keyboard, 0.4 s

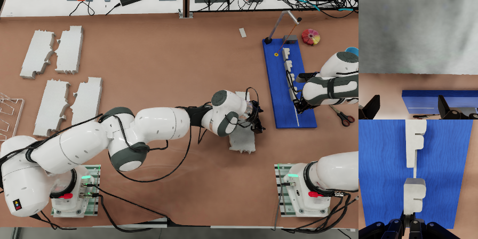R 558 978 379, 1 99 -17, 100 -1 3, 10. L 381 997 337, 70 71 -2, 3 0 100, 88. Camera 1047, -2 94 33, 100 2 0

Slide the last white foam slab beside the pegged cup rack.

R> d1 r1 x9 L> f24 s1
